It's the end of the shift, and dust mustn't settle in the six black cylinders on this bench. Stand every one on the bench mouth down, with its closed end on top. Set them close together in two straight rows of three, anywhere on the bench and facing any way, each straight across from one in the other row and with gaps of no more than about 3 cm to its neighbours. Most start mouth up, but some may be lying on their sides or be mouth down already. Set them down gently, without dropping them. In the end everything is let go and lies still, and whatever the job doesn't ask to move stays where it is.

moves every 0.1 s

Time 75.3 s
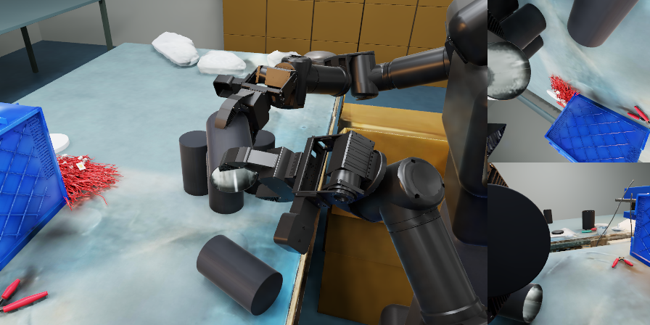C532 R488605429450535420520594528090e584605528 L494606406430544556435427477094e588630335

R501497501 L500498501
hold
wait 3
L500508496502497497500e503505504
L501527484508491490500e515519515
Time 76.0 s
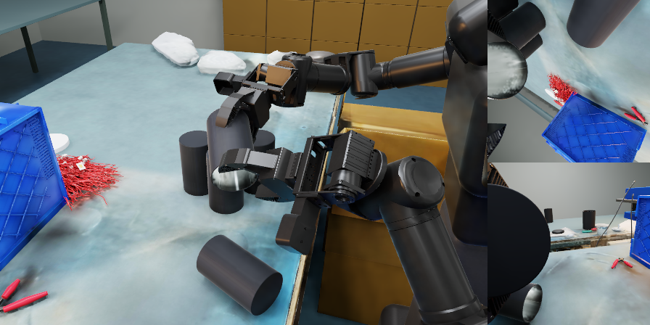C532 R488605429450535421519594529090e584604528 L494608404429545555434430472094e590632338

L506554472515484482500e533535530
L514576461519478475500e548541540
L526586459520476472500e554536543
L531577465517478476500e551525539
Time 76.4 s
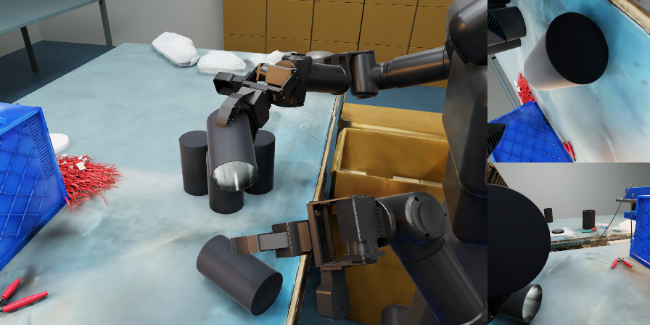C532 R488605429450535421519594529090e584604528 L501636390431556546430465438094e605645351

L525552477510485484500e536514526
L513523490504493493500e515505511
L503505498
hold
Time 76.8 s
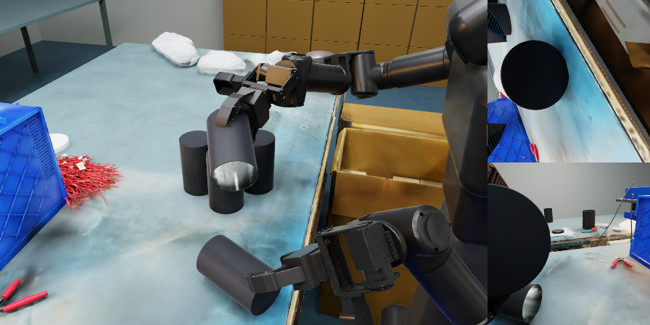C532 R488605429450535421519594529090e584604528 L505646386432560543434475429094e613648357

hold
hold
R505506498504499500490e500498501
R519520497516495503490e500491506
R536537499531491507490e500483512
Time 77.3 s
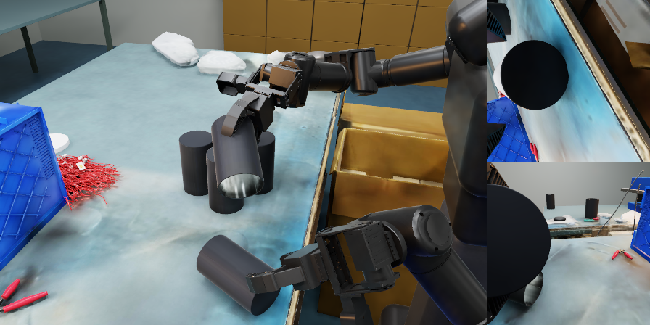C532 R493612430452547426515588546090e584602530 L505646385432560543434475429094e613648357

R548550509543489510490e502477517
R552555525549489512490e504473519
R549551542550490513490e506471521
R542540553547492513490e508472520
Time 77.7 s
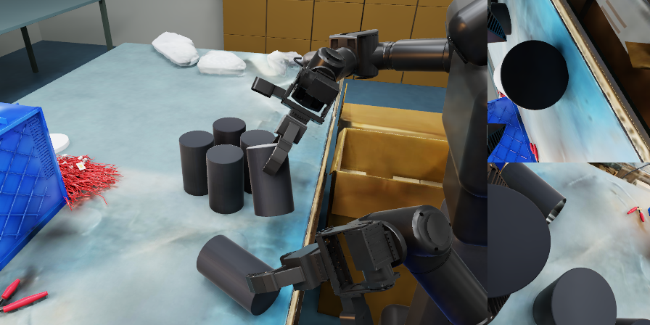C532 R512633444448578465495537593090e585592538 L505646386432560543434476429094e613648357

R535526553540494513490e509475518
R527514544530496511490e508481514
R517507527517497507490e506488509
R507502509506499502490e502495504
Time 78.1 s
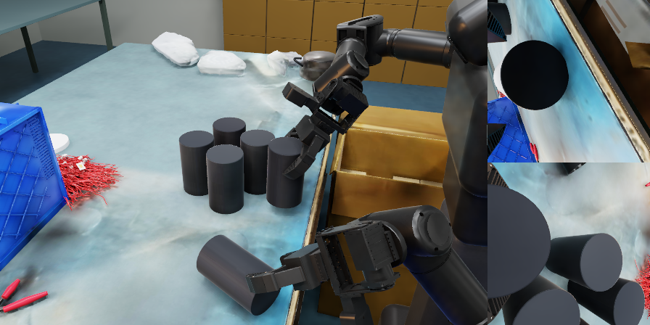C532 R520639459439579492488501599090e588585543 L505646386432560543434476429094e613648357

R502500502
hold
R500499498
R500499498
R500499498
R500499498
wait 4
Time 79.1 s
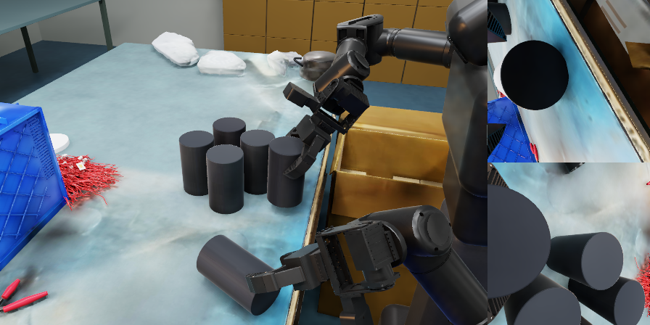C532 R521639459439579493488500599090e588584543 L505646386432560543434476429094e613648357

R501505503500499501490 L499505502
R501509505500499502490 L498509505
R503514508 L498512506e504498495
R503515508 L497512505e503497493
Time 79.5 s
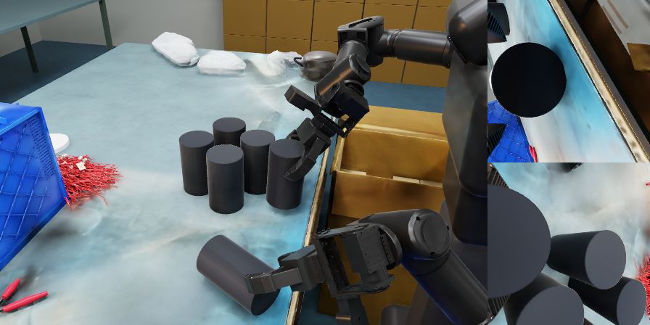C532 R521641461437578492487500599090e590586544 L504649388432559543434476429094e614649357

R502513507 L496512502
R502512505 L496512503500501499500
R501509503 L495512503
R501508502e500497501 L494511503
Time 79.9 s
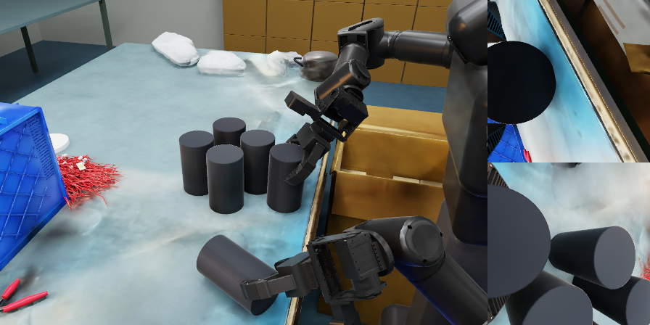C532 R521645462438578492487500599090e591587545 L503654389433560543433476429094e615649357

R501505502500501500514e500495501 L493510504
R501502502500501500506 L492510505e498498494
R502500501500500500505 L492509504e497497492
R502500502 L493509502
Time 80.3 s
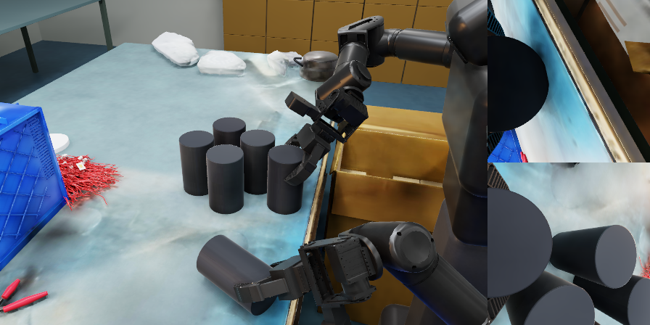C532 R521645462437577492488500599094e591586545 L500657390433560544433477429094e614648357

R504496503 L493508503
R506492503 L493505504
R506489503 L496502503500501501482
R506489503 L498500502500501501482e498498493
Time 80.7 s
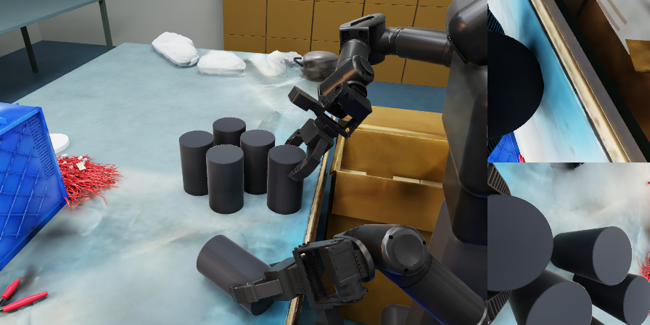C532 R523641462437578492488500599094e591584546 L498659392433559544433476430090e614648357

R507488503 L499500500499500500484e498497491
R507488502e502487504 L500501498499500500489
R504492502e501487503 L499497499500500500489
R502498503 L499494499500500500489
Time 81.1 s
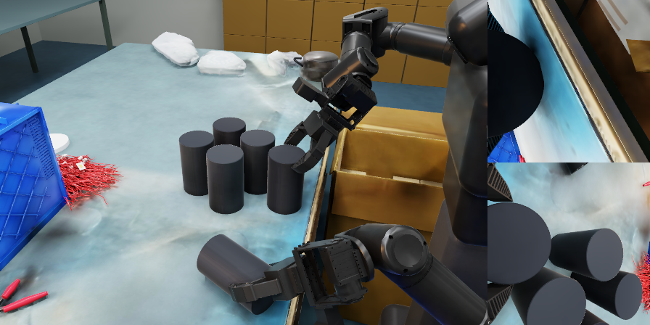C532 R524637462437577492488500599094e591580547 L498659392433560544433477430088e614648355

R503501503 L499490501496505505490
R503501502 L499487505492511511490
R502500502 L501490507491513512490
R502500503 L502493508491513512490
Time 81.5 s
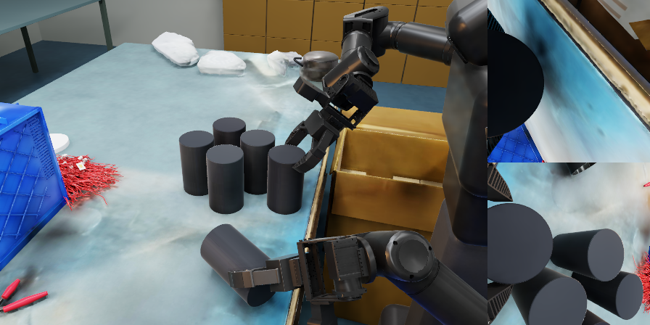C532 R525636462437577492487500599094e592580547 L498655395432555549428461443088e617646351

R502499503 L501494508491513512490
R502500503e501491501 L501494509491514512490
R502500502e501490501 L501494509492514512490
R502500503 L501495509492513512490
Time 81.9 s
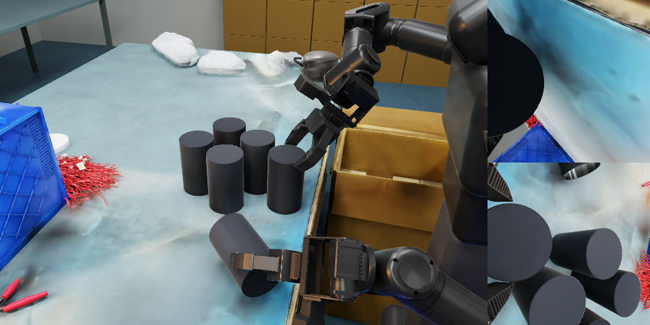C532 R525635462437577492488500599094e592577547 L499652399433549556427442464088e620642345

R502500502 L501496509492513512490
R502500502 L501495510491513512490
R502501502 L501495509491513512490
R502500503 L501495510492513512490
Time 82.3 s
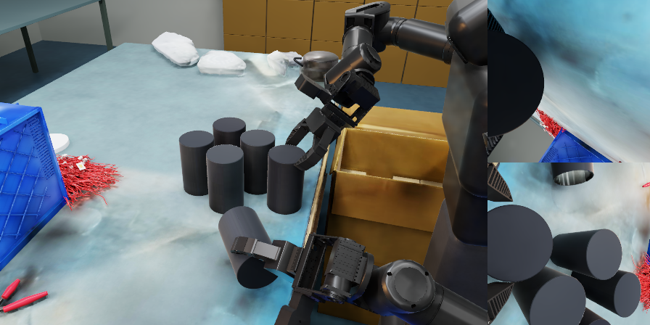C532 R526635462437577492487500599094e592577547 L499651403436546562432429483088e619639339

R502499503 L501496510492513512490
R502499503e501492501 L501495511492514512490
R502500502e501491501 L501495511492514512490
R502500502 L500494511492513512490
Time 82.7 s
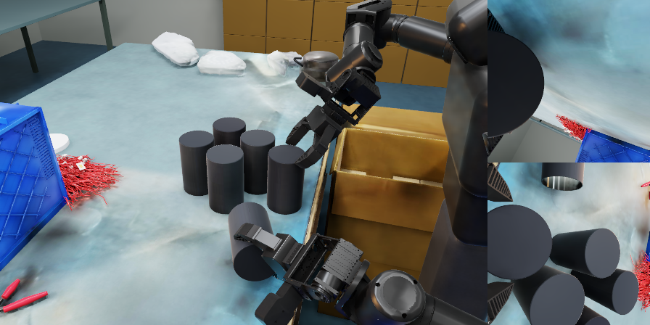C532 R526633463437577492488500599094e592574547 L500649408442543570446416506088e614634333

R503501502 L500494511492513512490
R503501502 L500493512492514513490
R502500502 L500493511492514513490
R502500502 L500493511493514512490
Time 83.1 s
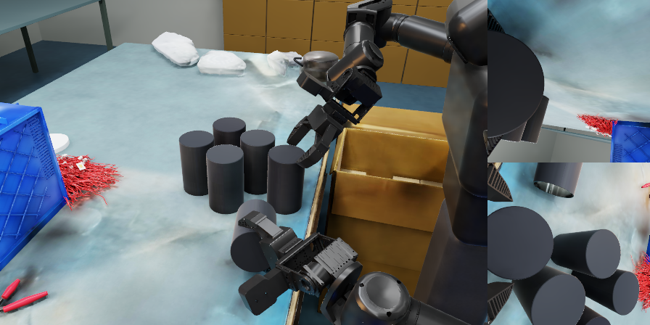C532 R527633462437577492487500599094e592574547 L501648413449542576464410526088e607629328

R502500502 L500493511493514512490
R502500503 L500493511492514512490
R502499503e502492501 L500492511492514512490
R502499502e501491501 L500491511493514512490
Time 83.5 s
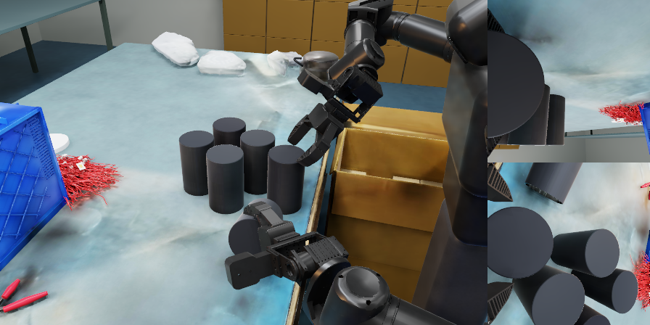C532 R527632463437577492488500599094e592572548 L502646417458543580486410541088e598625326

R502500502 L500491511493514513490
R502501501 L500492511493514513490
R503501501 L500491511493514512490
R503500501 L500490511492513512490
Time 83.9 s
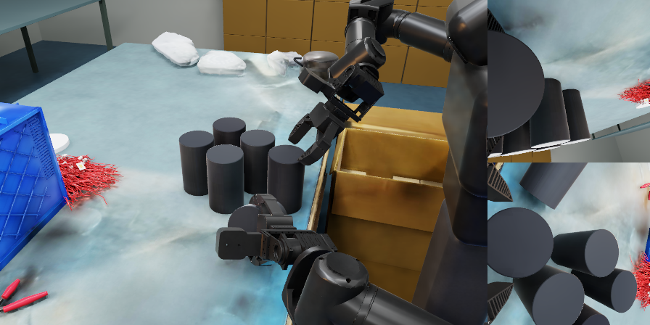C532 R528631463437577492487500599094e592571548 L503645422467546583511415551088e589620326

R502500502 L500489511492513512490
R501499503 L500489511493514512490
R502499503 L499490510493514512490
R502499502e502493501 L499489510493514512490
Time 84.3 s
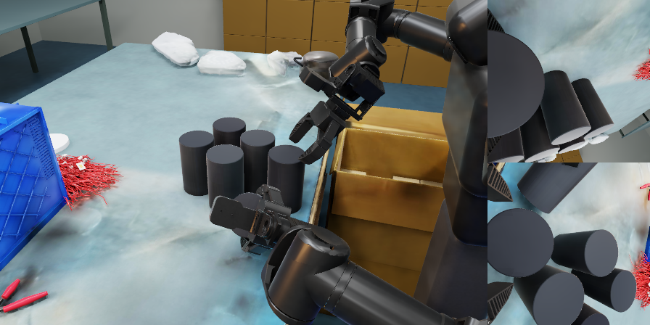C532 R528631463437577492488500599094e593570548 L504643426476551583535425556088e580617328

R502500502e501492500 L500488510493514512490
R502501502 L500488510493514512490
R503501501 L501488511493514512490
R503500501 L500488512493514512490
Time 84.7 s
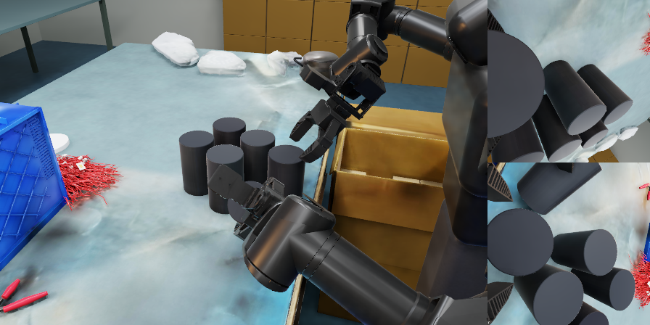C532 R529630463437577492488500599094e593568548 L504640430484557580558440555088e572614332

R503500502 L500487512493514512490
R502500502 L501487511493514512490
R502500502 L502487511493514513490e483481503
R502499502 L502488511493513512490e485478501
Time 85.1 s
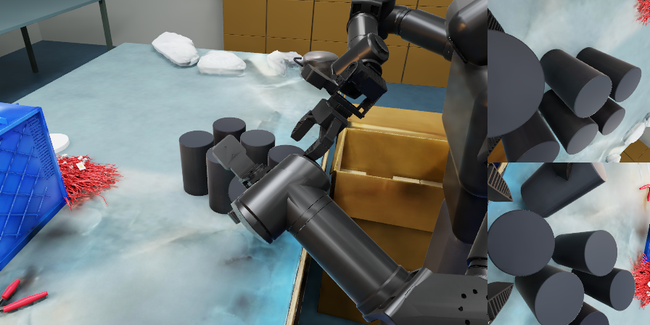C532 R529629463437577492487500599094e593568548 L505638434489563577575454548088e565610335

R501500502 L501491506496508508490
R503497503e503492501 L501492506495509508490
R505495503e504490502 L501492506493512510490
R506493503 L503487511493514512490e486477504
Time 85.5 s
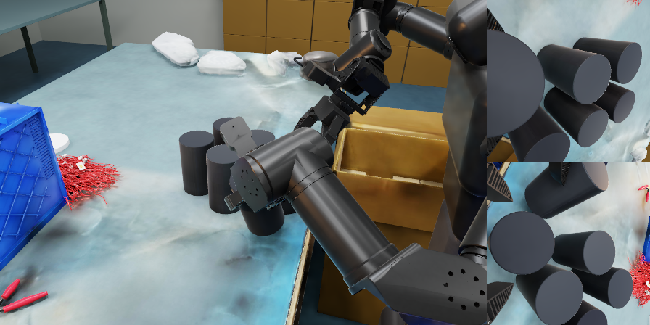C532 R530627463437577492487500599094e594565548 L505635437492569572588471538088e560604337

R507494503 L502489510492514512490e487475502
R507493503 L502490508491514512490
R506493503 L502489509492514512490
R507493503 L503490511493514512490
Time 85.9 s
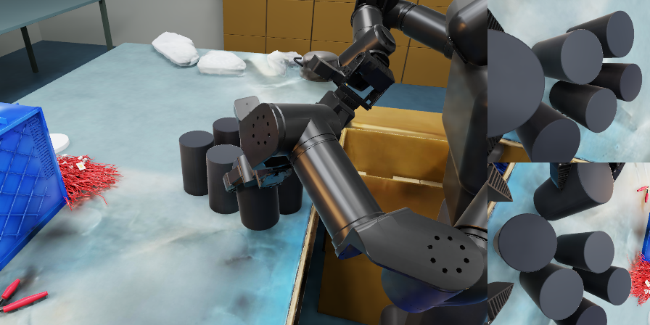C532 R533624463437578492488500599094e595564549 L506632440493576564597491522088e555596340

R508493503 L502490511492514513490
R505497502 L502493507495508507490
R501500502e502494500 L502495503499503502490e498490499
R500501502e502495500 L501498499e501494496
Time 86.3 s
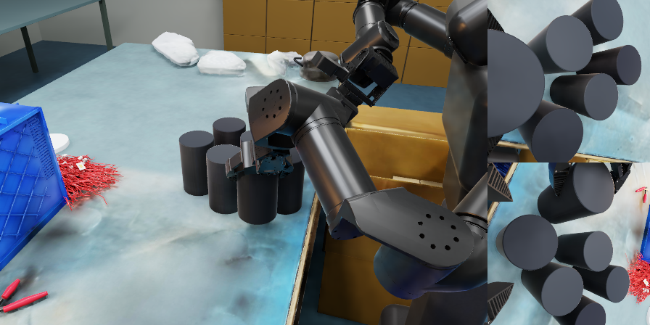C532 R534622464437577492488500599094e596562550 L507631443493579561599500512088e552592341

R501502502 L499498498
R502503501 L499498499
R502503501 L499498499
R501502501 L499498499
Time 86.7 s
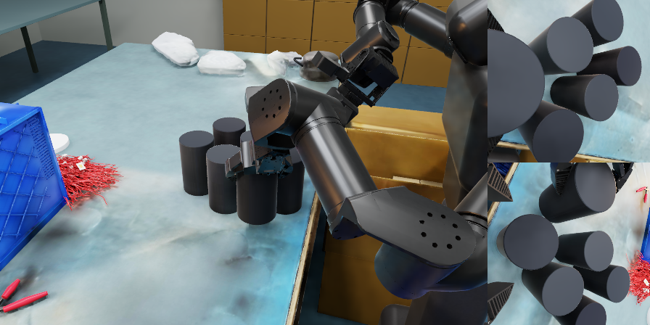C532 R534623464437577492488500599094e597562550 L506630443492579561599500512088e552591341

hold
hold
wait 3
L501505503
L501510506
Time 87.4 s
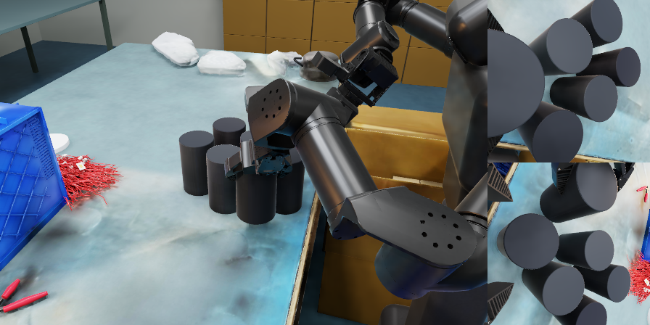C532 R534623464437578492488500599094e597562550 L506631443492579561599500513088e552592341

L502513509
L501512510
L500511510
L501512510
